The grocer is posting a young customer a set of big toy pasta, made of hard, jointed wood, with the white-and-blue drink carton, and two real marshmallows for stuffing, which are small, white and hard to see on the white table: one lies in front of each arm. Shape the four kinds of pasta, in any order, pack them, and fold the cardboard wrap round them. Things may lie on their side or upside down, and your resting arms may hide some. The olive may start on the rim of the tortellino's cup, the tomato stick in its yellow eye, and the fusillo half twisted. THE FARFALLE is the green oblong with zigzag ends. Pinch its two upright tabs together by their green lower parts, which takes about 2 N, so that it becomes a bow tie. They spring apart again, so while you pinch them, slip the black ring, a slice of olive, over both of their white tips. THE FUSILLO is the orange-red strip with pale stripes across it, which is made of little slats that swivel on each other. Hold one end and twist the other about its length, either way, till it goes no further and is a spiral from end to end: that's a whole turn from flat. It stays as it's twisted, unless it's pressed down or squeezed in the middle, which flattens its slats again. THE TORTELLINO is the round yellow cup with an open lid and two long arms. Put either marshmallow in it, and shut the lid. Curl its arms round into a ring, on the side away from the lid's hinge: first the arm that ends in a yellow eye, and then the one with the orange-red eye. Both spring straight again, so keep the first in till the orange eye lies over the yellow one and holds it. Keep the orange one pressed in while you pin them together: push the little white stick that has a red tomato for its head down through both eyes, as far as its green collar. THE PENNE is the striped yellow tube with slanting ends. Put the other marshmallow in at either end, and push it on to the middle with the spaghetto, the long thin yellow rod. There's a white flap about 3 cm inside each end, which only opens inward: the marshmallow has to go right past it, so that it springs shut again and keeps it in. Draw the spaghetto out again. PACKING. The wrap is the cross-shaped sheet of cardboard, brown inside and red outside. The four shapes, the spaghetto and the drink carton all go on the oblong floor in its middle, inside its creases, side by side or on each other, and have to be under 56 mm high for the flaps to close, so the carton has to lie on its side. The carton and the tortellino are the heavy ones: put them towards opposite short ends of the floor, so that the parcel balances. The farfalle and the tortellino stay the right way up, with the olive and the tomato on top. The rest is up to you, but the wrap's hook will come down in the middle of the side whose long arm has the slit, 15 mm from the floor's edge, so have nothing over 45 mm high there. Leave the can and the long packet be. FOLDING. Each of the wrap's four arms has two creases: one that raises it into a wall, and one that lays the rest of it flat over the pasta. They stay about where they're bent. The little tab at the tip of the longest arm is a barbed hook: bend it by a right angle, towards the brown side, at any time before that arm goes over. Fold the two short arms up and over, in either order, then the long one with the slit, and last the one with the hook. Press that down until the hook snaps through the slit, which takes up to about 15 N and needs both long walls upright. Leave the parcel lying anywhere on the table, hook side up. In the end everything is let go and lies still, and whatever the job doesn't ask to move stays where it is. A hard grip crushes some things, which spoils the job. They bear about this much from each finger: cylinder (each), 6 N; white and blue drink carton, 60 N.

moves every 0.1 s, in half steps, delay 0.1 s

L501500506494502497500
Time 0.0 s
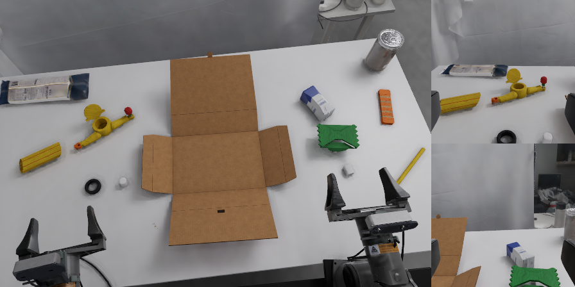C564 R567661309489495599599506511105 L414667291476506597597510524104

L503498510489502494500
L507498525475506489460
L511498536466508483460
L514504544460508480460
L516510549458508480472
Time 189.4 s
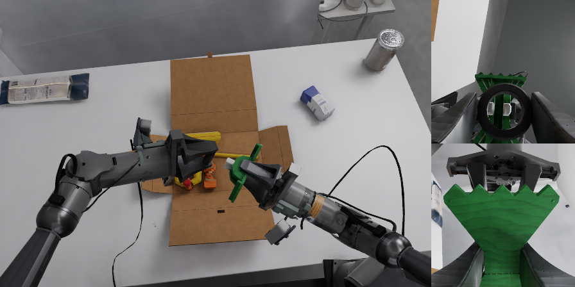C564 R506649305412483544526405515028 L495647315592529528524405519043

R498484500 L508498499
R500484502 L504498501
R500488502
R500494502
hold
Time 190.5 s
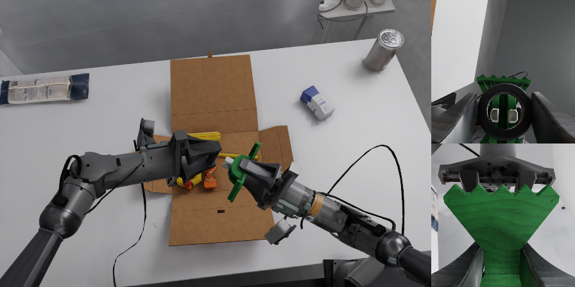C564 R506647305412480543528405515028 L496647316591528529524405518043

L511498493
L511498491
L509500491
L505500495
L503500496
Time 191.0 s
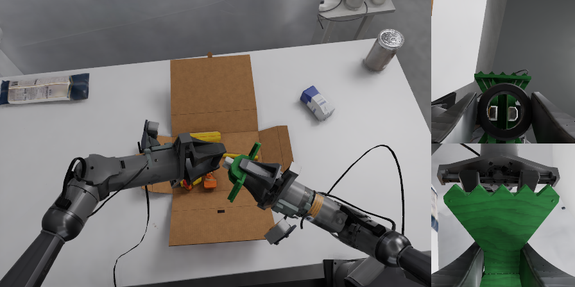C564 R506647305412480543528405515028 L498647314591528529524404517043

L502500498
L505500497
L507500495
L507502495
L507502495
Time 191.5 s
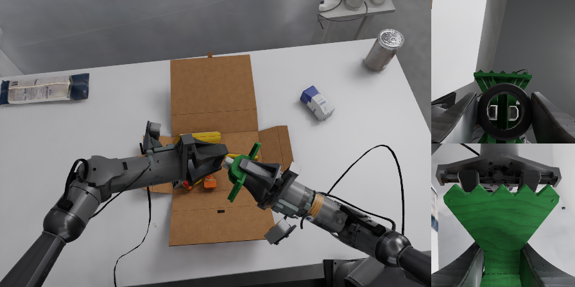C564 R506647305412480543528405515028 L499647314591528529524404517043

L507502495
L506500497
L509500495
L509500493
L511502493
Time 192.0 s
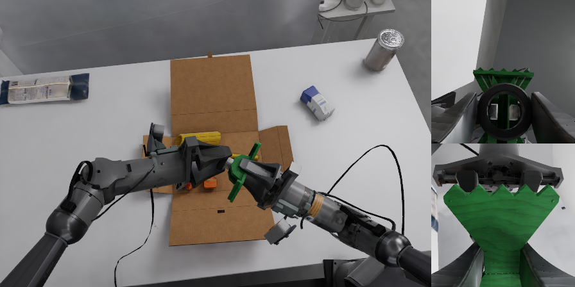C564 R506647305412480543528405515027 L502647313591528529524404517043

L513502492
L511502493
L509500495
L504500499
hold
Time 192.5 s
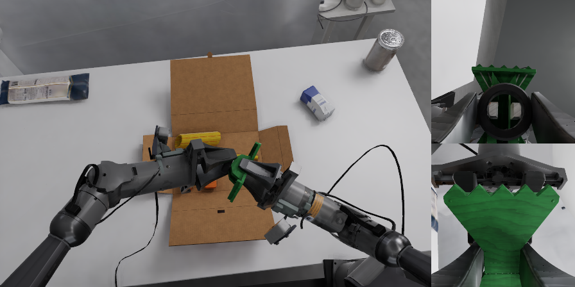C564 R506647305412480543528405515027 L503648312591528530524404517043

L503500496
L503500496
L503500496
L503500496
L501500496
hold
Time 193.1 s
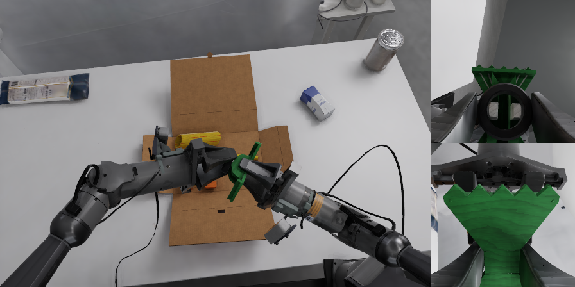C564 R506647305412480543529405515027 L503648312591528530524405518043

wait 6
L502500498500502500514
L502500498500502500514
L500500498500502500512
hold
L497500506
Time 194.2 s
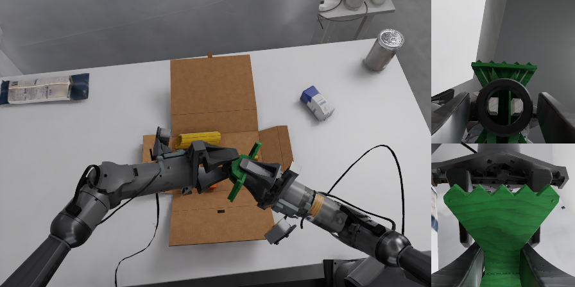C564 R506647305412480543529405515027 L504647311592528528524405518055

L497500506
L497500506
L497500506
hold
L500500500
L503500494500500500500
L504500486500502500500
L505500480500504498500
L508500473500506498500
L510500471498506500500
L509498475498506500500
L507498479
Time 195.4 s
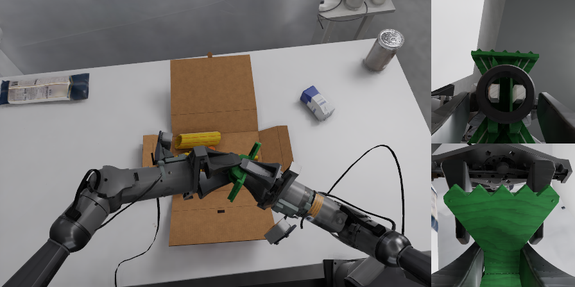C564 R506647305412480543528405515027 L505647307593527526523404518055

L507502479500506500500
L507504477
L505504480
L504502482500504500500
L504502484
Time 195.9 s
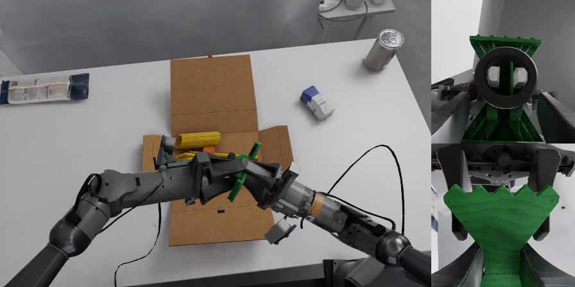C564 R506647305412480543528405515027 L506647304593527523523404517055

L504502486
L501502490
L501502496
hold
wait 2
L500500498500502500460
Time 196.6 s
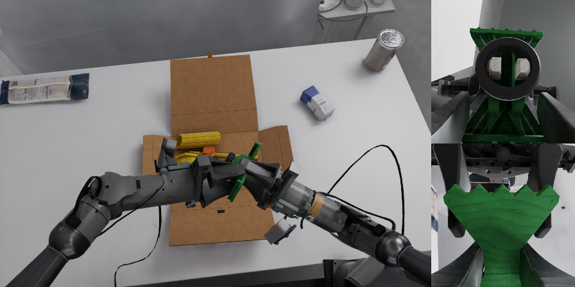C564 R506647305412480543528405515027 L507647303594527522524404517048

L500500498500500500460
L500498498500500500460
L500500498500500500476
L500500500500500500476
L500500500500502500476
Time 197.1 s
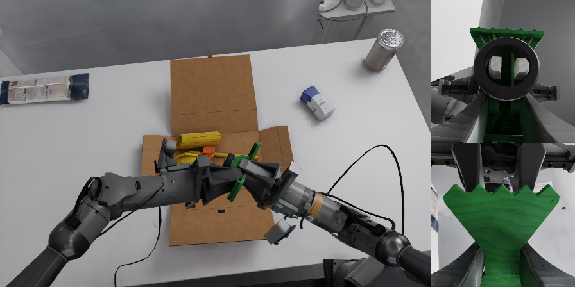C564 R505647305412480543528405515027 L506647303594527523524404517025

hold
hold
hold
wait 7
R502500498500500500532
R502500498500500500532
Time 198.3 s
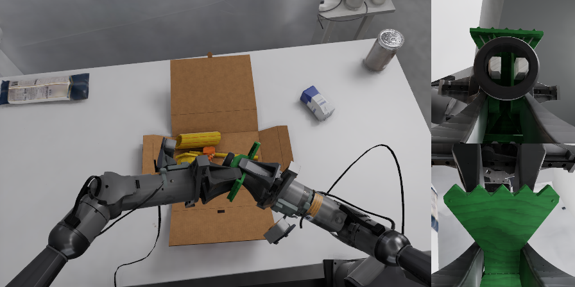C564 R505647305412481543528405515043 L506647303594527522524404517025

R502500498500500500525
R502500498500500500506
hold
hold
hold
L499500504
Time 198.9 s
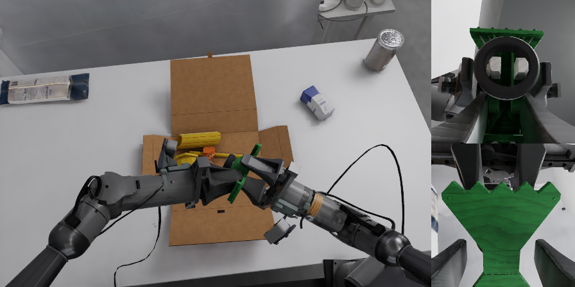C564 R505647305412480542528405515058 L507647302594527521524404517025

L499500504
R515506494
R528508488
R549516482498504500500
R563520480498506498500
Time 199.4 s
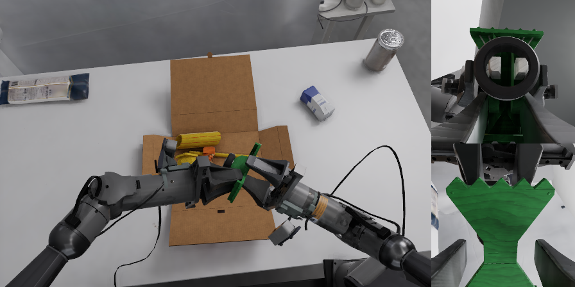C564 R511648304413481545528405514058 L507647303594527522524404517025

R564524505494518497500
R555526526488526496500
R552528551482536498500 L493502505
R555532568478542497500 L485502510504502503490
R558536577474544496516 L484514516513510508490
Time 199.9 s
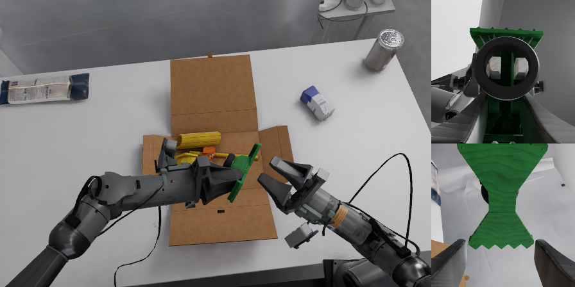C564 R522653310423487562529406517062 L505647304594527522524404517025

R558538577473544494516 L485524520523518511490
R556538574471542494508 L493534521532526516490
R554532574470542496500 L500538518536530517490
R553528572468538498500 L504540519538530517490
R551530570468536498500 L504542517540530518490
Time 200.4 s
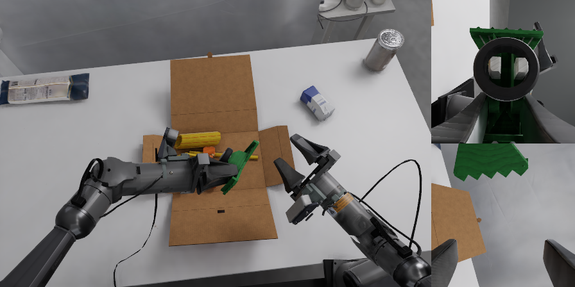C564 R533659323442501581533409525074 L505654308593533514534406497025

R547536567464534497500 L504542519540532520490
R548542565462534499500 L502542518540532520490
R548542565462534501500 L502544518538532519490
R546542563459532503500 L502546518538532517490
R544544561459530503500 L502548518538532517490
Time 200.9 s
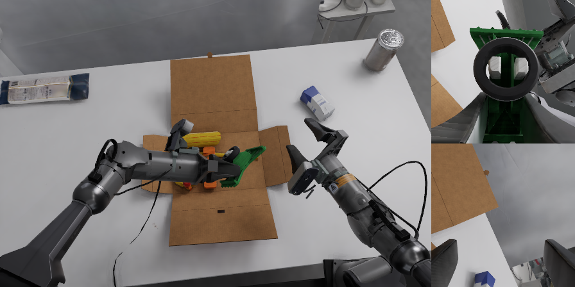C564 R542666336462523589540417539074 L506664313590543506542416467025

R544546559459530505500 L502550518538530517490
R543548556459528506500 L502552518538530517490
R541548556458526508500 L502554518538530519490
R539548556460526511500 L503556523540530520490
R539546554460526513500 L503558523540530520490
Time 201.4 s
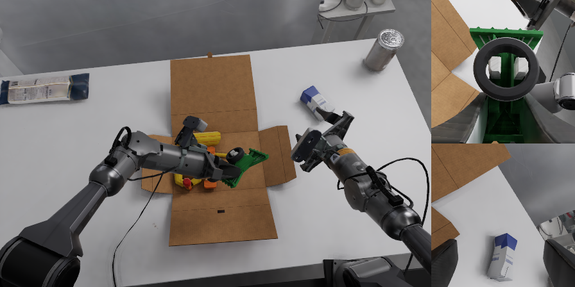C564 R551675348478547585552432551074 L507676317585553500542433440025

R539548554460526515500 L503560525540530520490
R539550554459526517500 L503560525540530520490
R537554554459526519500 L504562527540530520490
R537554552461526521500 L505564525540530518490
R537556552463526523500 L502566527540530518490
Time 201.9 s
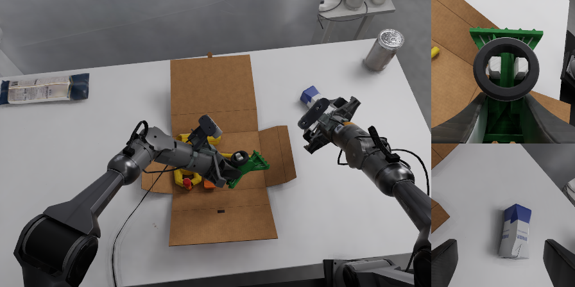C564 R560685359487567573569453555074 L508689322577564498535456417025

R537556552462524525500 L502566527540530518490
R535556551464522527500 L502566527540528520490
R530552546468518526500 L503560525536526517490
R520538533477512519500 L501544520528520514490
R514532528481508518500 L502534518523518511490
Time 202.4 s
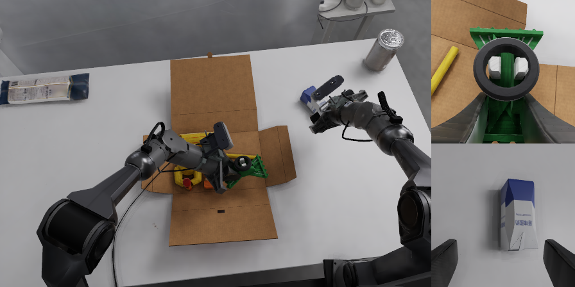C564 R568695369486580559584478549074 L509702326569573501522480405025

R511528526483506518500 L502528516521516509490
R511526524486506516500 L502526514519514509490
R507524519488504515500 L501524510517512508490
R504520515490502511500 L501518510513510506490
R500514512493500509500 L499512508510508503490
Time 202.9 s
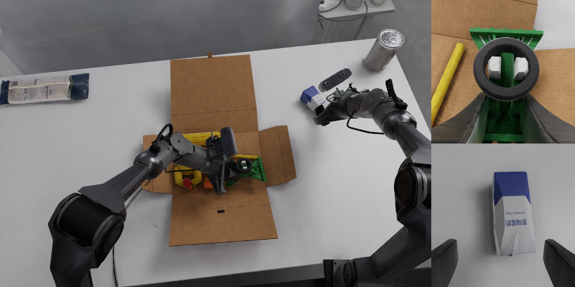C564 R571699374482583553589490545074 L509708328565576503515491401025

R499512510495500507500 L499510508510506503490
R501512510495500509500 L499510508510506503490
R502514512493500509500 L501510508509506505490
R502514512493500509500 L501512506509508505490
R499510510495498507500 L501508504508506503490
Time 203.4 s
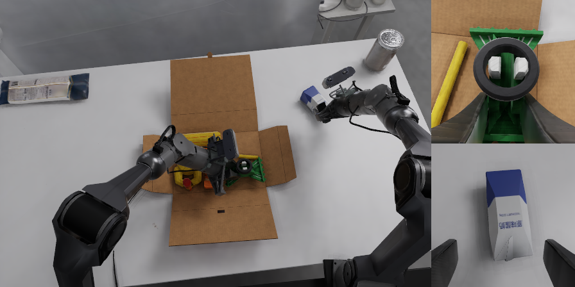C564 R573701376479584551590496543074 L509711329563577505512496401025

R495506505497498506500 L499504504506504503490
R494504503
R494504501
R494504501
R494504501
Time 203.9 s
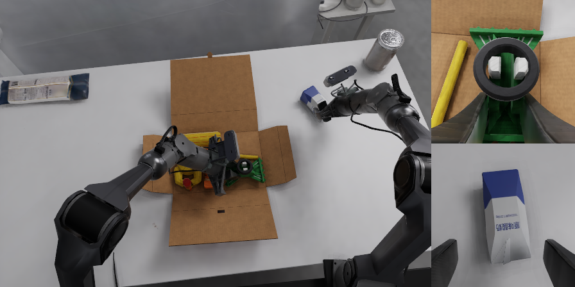C564 R573702376478584550590498543074 L509712329563578505510498401025

R494502501
R496502501
hold
hold
hold
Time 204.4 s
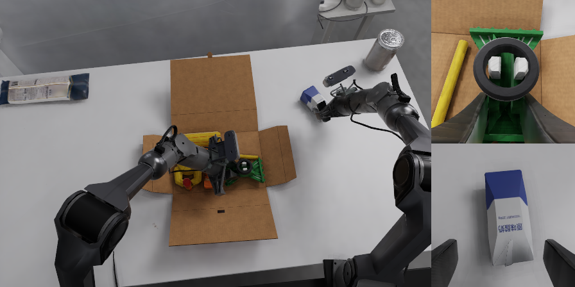C564 R572702377477584550590499544074 L509711330562578505510499400025

hold
R497508504 L500506500
R495516509 L500514500
R489530519 L500524500
R490536527 L500528500
R490534529 L498528498
R491530525 L499524494
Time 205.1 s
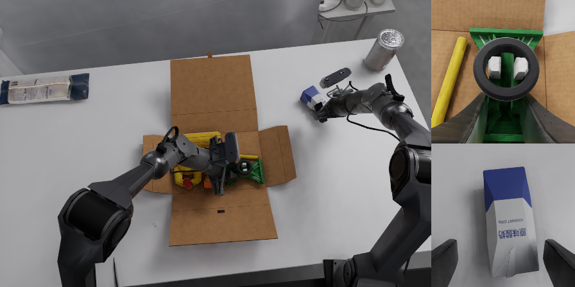C564 R571708379476584548590500544074 L509715330562578506509501400025

R493522521 L499518494
R493518519 L499514494
R496514518 L499512494
R496512516 L497510494
R496508514 L497510494
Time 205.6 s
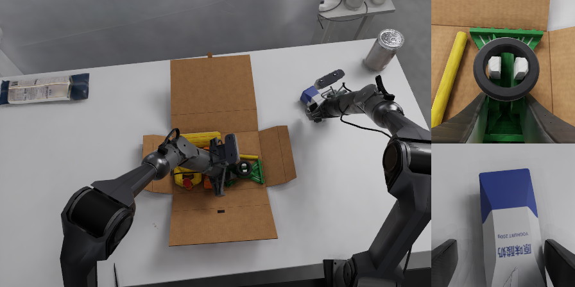C564 R570713382476584548590500544074 L509717330562578506509501400025

R496508514 L497508494
R496510514 L497508494
R498506512 L497508494
R499502508 L497506494
R501498506 L497506495
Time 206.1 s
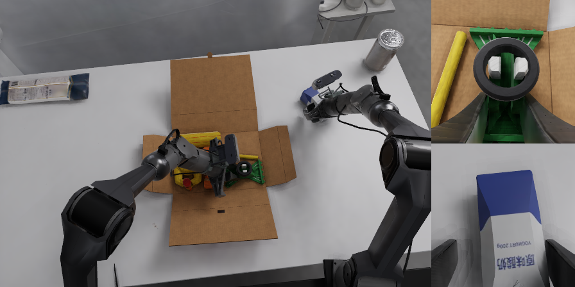C564 R569715383476584548590500544074 L510717330563577506509500400025

R499498506 L497506495
R499498506 L497506495
R501498506 L497506495498500502522
R499498504 L499506496498500502522
L498504498498500500517
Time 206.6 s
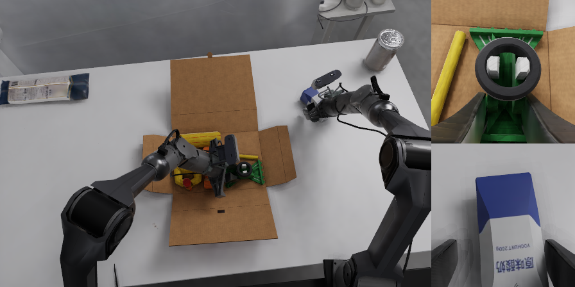C564 R569715384477584549590499544074 L509718329563578505509499400044

hold
hold
hold
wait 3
R500500500500500498460
R500500500500500498460
